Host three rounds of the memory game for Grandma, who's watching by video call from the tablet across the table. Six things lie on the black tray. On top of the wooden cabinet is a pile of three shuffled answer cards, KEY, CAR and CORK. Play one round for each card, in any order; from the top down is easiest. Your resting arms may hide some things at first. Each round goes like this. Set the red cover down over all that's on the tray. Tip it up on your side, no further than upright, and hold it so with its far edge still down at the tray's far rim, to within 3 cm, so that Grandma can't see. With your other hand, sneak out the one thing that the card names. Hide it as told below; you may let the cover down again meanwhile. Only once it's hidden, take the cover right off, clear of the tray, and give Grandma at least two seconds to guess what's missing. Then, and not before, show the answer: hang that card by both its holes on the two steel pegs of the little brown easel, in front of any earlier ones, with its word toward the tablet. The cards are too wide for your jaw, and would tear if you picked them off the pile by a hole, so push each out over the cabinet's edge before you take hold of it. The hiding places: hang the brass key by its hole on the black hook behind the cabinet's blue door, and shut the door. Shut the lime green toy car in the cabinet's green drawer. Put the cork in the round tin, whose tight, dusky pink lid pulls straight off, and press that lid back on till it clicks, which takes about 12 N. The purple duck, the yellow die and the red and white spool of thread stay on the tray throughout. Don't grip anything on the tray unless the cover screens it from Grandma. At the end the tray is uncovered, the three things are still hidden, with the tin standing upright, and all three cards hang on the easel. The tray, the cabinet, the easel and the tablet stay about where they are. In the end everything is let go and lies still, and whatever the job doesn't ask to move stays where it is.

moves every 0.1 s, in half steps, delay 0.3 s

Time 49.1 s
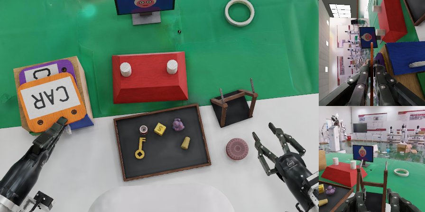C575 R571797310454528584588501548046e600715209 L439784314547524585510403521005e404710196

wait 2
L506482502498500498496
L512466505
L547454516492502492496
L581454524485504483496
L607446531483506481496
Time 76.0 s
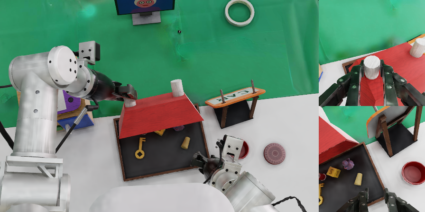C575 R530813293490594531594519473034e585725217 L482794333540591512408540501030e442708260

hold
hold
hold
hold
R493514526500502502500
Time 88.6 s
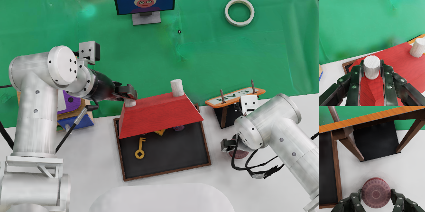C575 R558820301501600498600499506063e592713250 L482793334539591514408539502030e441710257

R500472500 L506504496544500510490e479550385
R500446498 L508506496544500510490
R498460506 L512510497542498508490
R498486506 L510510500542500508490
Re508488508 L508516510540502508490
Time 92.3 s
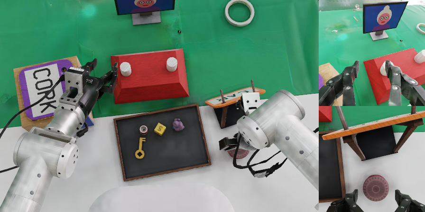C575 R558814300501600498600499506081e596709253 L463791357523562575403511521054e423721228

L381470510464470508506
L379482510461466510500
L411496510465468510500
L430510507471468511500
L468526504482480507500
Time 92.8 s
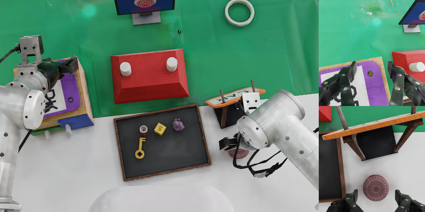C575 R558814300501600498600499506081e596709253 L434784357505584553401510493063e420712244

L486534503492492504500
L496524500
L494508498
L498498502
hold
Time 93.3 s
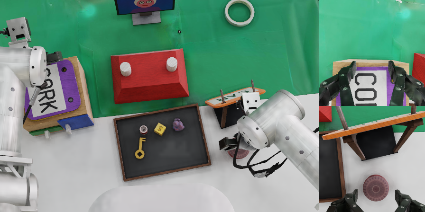C575 R558814300501600498600499506081e596709253 L422789358491592537403501475065e427702260

L498498502
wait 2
L498502502
L498506502
L498506500
L502504500
L504504500
L504506500
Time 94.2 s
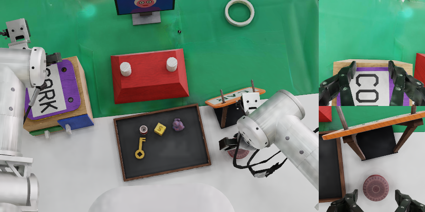C575 R558814300501600498600499506081e596709253 L421790359491592537403500475065e427702260

L502506500
L502506500
L500500500
L500500500
hold
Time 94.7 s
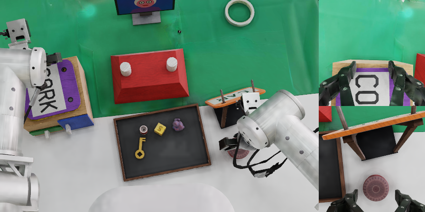C575 R558814300501600498600499506081e596709253 L422791359491592538403501475065e427702260

hold
hold
hold
L504496500
L502490500
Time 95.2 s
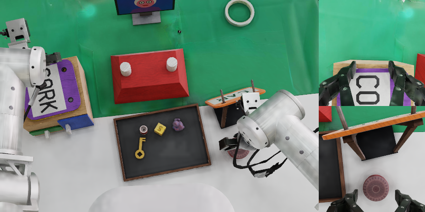C575 R558814300501600498600499506081e596709253 L421791359491592537403500475065e428702260

L502492506
L499494516
L499496516
L499496516
L500502510
L500506504
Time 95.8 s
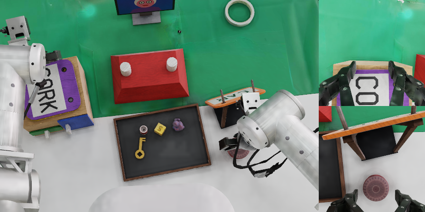C575 R558814300501600498600499506081e596709253 L421790360491592537403500475065e428700262

L500510498
L502510498
L504508492
L505506486
L501502486
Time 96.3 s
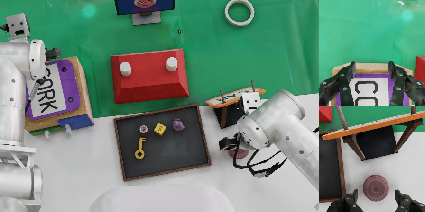C575 R558814300501600498600499506081e596709253 L421791362491592538403501475065e430699263

L499502486
L499502486500502500500
L499504486
L499504484500502500500
L503502484500504500500
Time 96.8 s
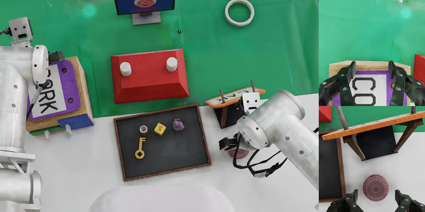C575 R558814300501600498600499506081e596709253 L423791360491592538403501475065e429701261

L501502486
L501502486
L503502484500502500500
L501504484
L501504484498502500500
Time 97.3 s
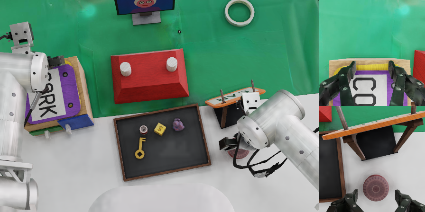C575 R558814300501600498600499506081e596709253 L424791357492592538402501478065e426704258

L503504484498502500500
L501502486
L501502484500502500500
L501502484500504500500
L501504486
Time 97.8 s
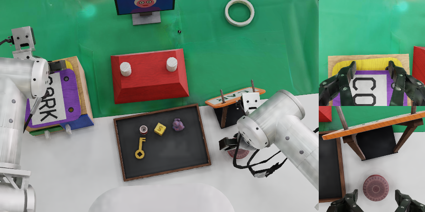C575 R558814300501600498600499506081e596709253 L425791354493592538402501480065e425706255

L501504486
L503502484500502500500
L501502486
L501502484498502500500
L501502482498502500500
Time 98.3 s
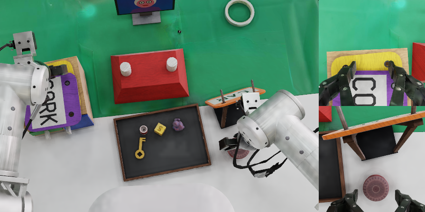C575 R558814300501600498600499506081e596709253 L426791351494592539402501482065e423707252

L499502486
L498504492
L498502496
L498502496
L498502496
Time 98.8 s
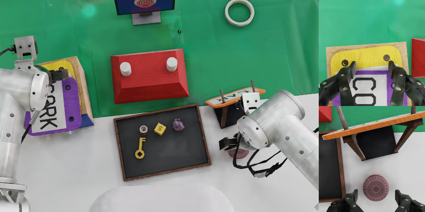C575 R558814300501600498600499506081e596709253 L427791349495592538401501484065e422709250

L496502496
L496502498
hold
hold
hold
R522490499521490513500 L502480500502504502500
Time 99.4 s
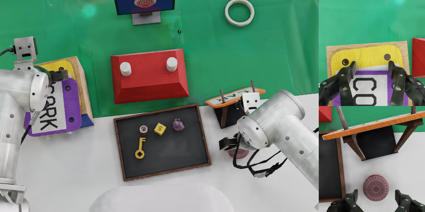C575 R558814300501600498600499506081e599707250 L427791348495592538401501484065e421709249

R542480496541480528500 L504462502502506502500
R563480471547480528500 L520454501512520507496
R549486470545486524500 L534456498519534513500
R534492466529490515500 L528480491512524509500
R536492466529494513500 L535482480515526513492
R521490481525496511500 L523482487514518511492
R534496460529496511500 L543484470517528515494
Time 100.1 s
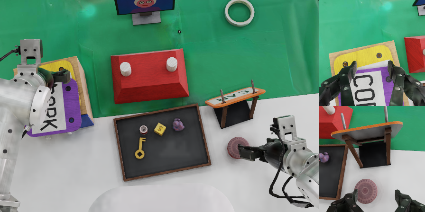C575 R568809301479592532597515521081e619691226 L431784347496589545400496499062e417710243

R539482474549500514500 L548472458529534527491
R554488451555504515500 L569476431532538536493
R562488451558510509500 L576488414530534539488
R560484465560512503500 L575494407528528541491
R551480472558516499500 L571510397522520543486
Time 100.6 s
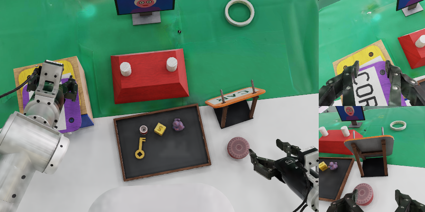C575 R573803298466571562593517532081e620688208 L438777341492577563405475518051e413715228

R547478482558516495500 L565522395518514547490
R528490491534510496500 L545538400510508551487e588538412
R512504499510504498500 L530550407501504554492e591532432
L508558424493498554494
L493558442491496554500
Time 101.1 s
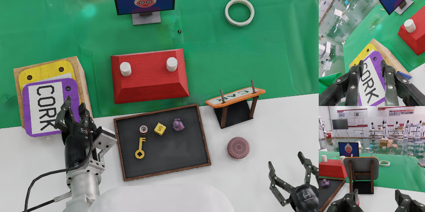C575 R585797291472530591596503529081e600709192 L449774321476551582430432522034e422724204

L474562463485496553500
L463570474479494555500
L474534495488496533500
L496508504496500510500e518502503
L502496506
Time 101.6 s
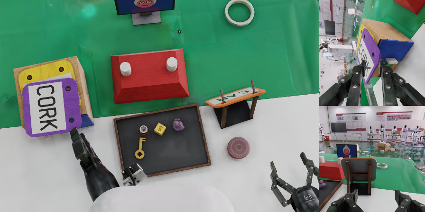C575 R586797291473528592596502528081e597712193 L446789305452539578469409527027e441729197

hold
L504498500
L504498502
hold
hold
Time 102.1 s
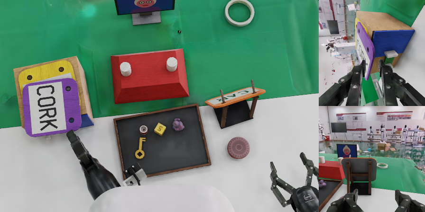C575 R585797291473528592596502528081e597712193 L444792305448538576478407530027e446731199

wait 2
L489506516
L478514531
L472514535
L473510531
L481490521
L485468513
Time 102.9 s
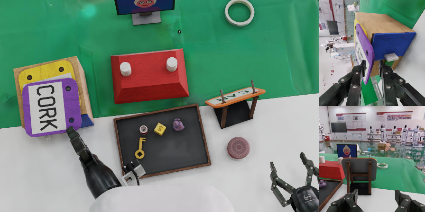C575 R585797291473528592596502528081e597712193 L443794308448538577477408530027e445731201

L491458512502498498492
L490458508502498498492
L490460506502500500491
L490460506500500500494
L492462506500500500492
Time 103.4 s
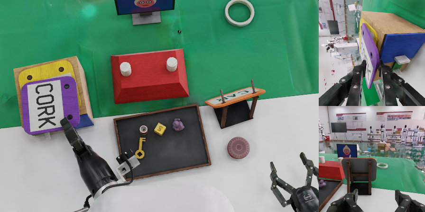C575 R585797291473528592596502528081e597712193 L439788313448538577477407530023e443730203

L492458508500498500494e501498488
L492470504500498500485e505500484
L498478500502498498488
L498492498500500500494
hold
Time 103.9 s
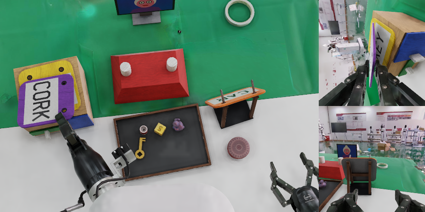C575 R585797291473528592596502528081e597712193 L438779315448537577478407530009e441730202

hold
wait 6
L508484500502504498496
L516468503504508496496
L554460511513524489496
L587460516521540481496
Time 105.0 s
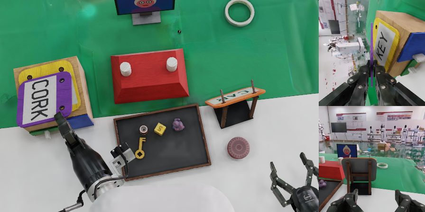C575 R585797291473528592596502528081e597712193 L438776315448537577477407529005e440730200

L609466517517546477496
L615470518511548475496e431470485
L619472524507546472496
L613482521503544472496
L617484528499544470496
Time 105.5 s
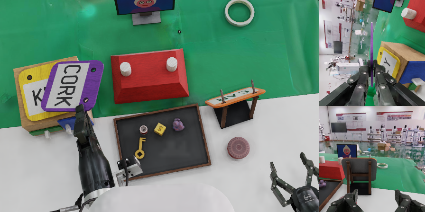C575 R585797291473528592596502528081e597712193 L456767319478532592471408525005e427725196

L615488530495542472496
L614490536495540472496
L612498535493540474496
L606514537489538475496
L606518539489536475496e511504571
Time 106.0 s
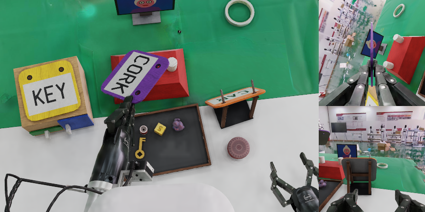C575 R585797291473528592596502528081e597712193 L488765323524534591459418541005e415719202

L604530541487536477496e526508577
L600538543487534479496
L590550548487530485496
L590564544485530487496
L576570540484526491496
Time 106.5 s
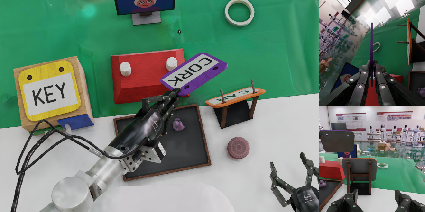C575 R585797291473528592596502528081e597712193 L517770330561533572459435564005e416719220

L562574539484522495496
L539558518490514500496
L518536501
L506518492
L506504494
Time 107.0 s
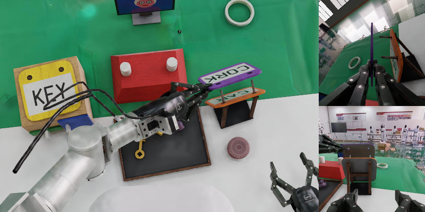C575 R585797291473528592596502528081e597712193 L537786337579535551471448580005e433719242

L504498500
L504498500
L504498500
L504498500
hold
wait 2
